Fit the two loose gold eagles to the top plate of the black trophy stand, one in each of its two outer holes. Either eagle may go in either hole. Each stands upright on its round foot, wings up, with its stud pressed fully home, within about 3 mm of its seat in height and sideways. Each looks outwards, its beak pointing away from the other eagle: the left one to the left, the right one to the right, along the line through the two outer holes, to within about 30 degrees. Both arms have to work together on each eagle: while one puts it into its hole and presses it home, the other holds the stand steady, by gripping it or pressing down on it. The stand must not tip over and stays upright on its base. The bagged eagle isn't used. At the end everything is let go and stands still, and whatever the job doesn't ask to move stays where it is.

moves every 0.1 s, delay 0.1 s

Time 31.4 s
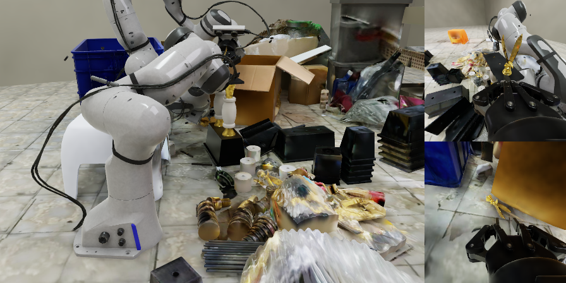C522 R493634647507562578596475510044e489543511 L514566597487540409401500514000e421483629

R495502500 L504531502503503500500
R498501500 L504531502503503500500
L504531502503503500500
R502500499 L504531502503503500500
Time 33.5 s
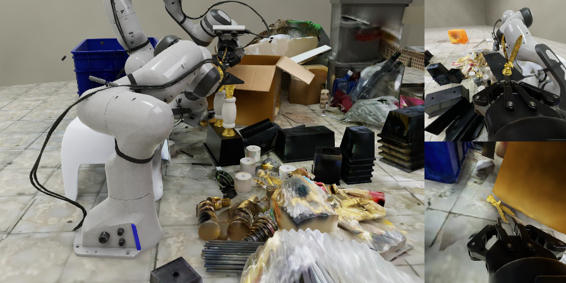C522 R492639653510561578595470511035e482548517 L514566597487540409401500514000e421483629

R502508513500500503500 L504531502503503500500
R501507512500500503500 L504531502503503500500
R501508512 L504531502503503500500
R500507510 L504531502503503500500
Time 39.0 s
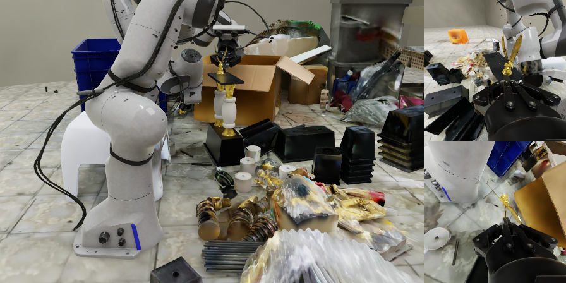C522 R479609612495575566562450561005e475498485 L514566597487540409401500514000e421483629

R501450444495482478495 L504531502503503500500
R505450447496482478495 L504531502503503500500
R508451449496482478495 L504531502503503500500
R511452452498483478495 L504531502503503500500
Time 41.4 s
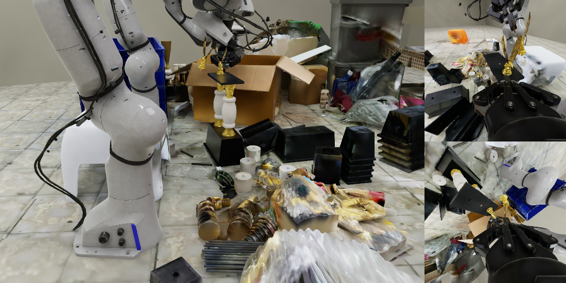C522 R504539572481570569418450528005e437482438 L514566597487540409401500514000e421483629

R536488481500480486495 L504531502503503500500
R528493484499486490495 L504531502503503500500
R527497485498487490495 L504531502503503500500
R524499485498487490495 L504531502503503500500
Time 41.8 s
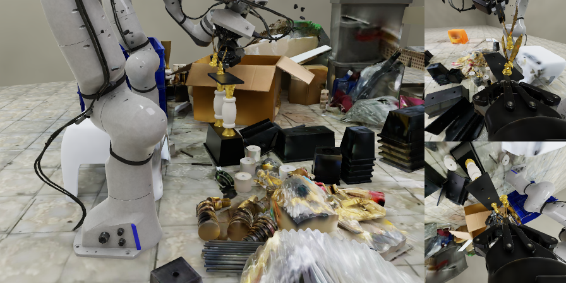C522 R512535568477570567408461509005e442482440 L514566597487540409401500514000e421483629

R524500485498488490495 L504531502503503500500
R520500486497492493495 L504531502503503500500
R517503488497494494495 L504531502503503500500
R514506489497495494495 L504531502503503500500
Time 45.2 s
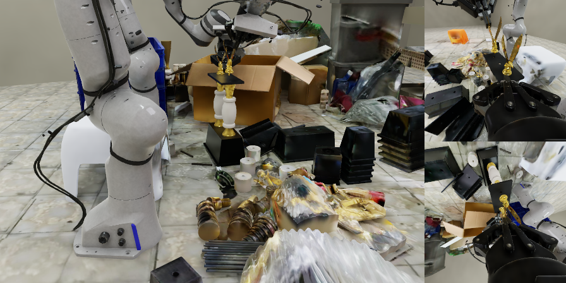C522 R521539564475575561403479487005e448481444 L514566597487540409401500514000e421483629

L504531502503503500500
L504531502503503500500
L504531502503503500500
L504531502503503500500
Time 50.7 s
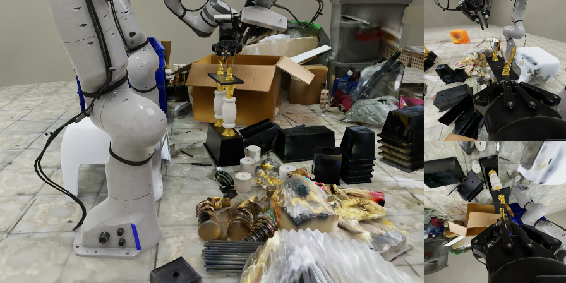C522 R525534554475575561403478487017e447481440 L515556604488542410401501514000e419483630

R501502502 L498501506500503502500
R501502502 L498501506500503502500
R501502502 L498501506500503502500
R501502502 L499501506500503502500
R501502502 L499501506500503502500
R501501502 L500501505
R501501502 L500501505
R501500502 L500501504
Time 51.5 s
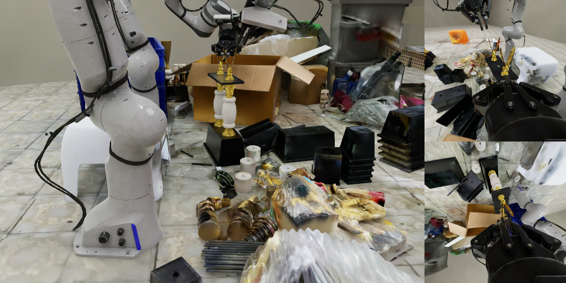C522 R525534554475576560403478487017e447481441 L515557604487542410401500515000e420483630

R502499501 L501501504
R502499501 L501501504
R502498501 L501501504
R502498501 L501500504
R502498501 L501500504
R502498501 L501501504
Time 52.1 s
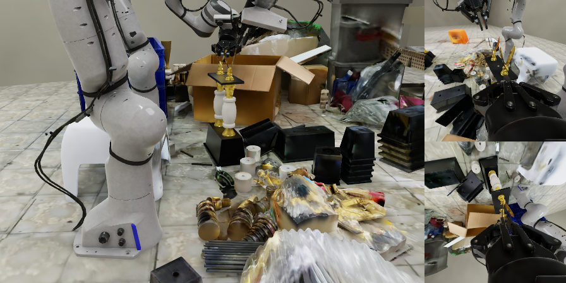C522 R525534554474576560403478487017e447481441 L515557605486542410401500515000e420483630

R501498501 L501501503
R501499501 L501501502
L500500502
hold
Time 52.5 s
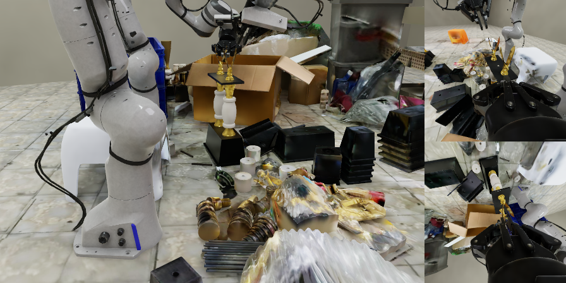C522 R526534554475576560403478487017e447481441 L515557605486542410401500515000e421483630

hold
hold
hold
hold
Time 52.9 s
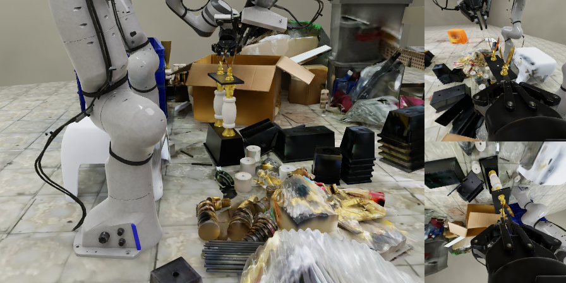C522 R526534554475576560403478487017e447481441 L515557605485542410401499516000e421483630

hold
hold
hold
hold
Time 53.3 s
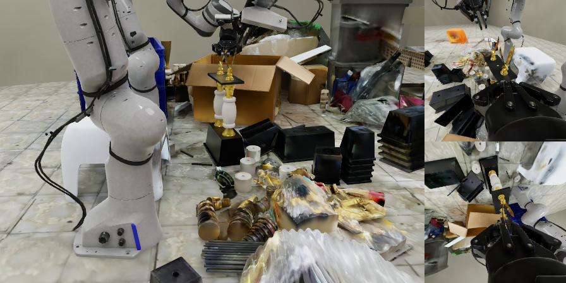C522 R526534554475576560403478488017e447481441 L515557605485542411401499517000e422483630

hold
hold
hold
hold
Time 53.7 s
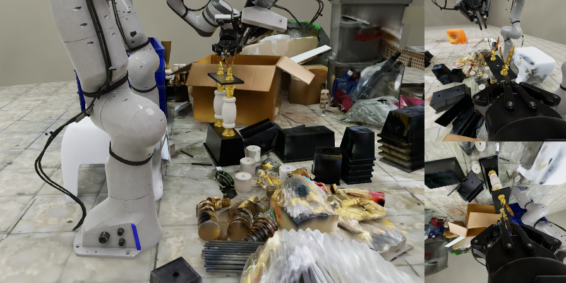C522 R526534554475576560403478488017e447481441 L515557606484542411401499517000e422483630

hold
hold
hold
hold
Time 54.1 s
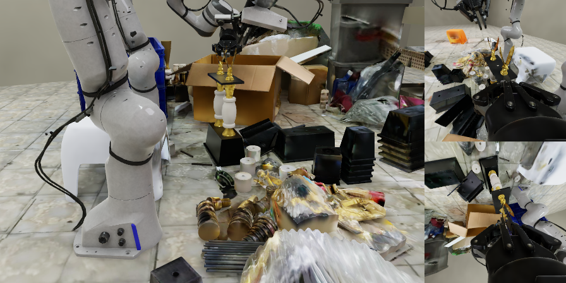C522 R526534554475576560403478488017e447481441 L515557606484542411401500517000e422483630

hold
hold
hold
hold
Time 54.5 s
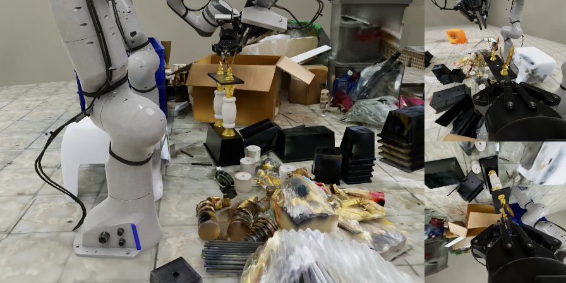C522 R526534554475576560403478488017e447481441 L515557606484542411401500517000e422483630

done
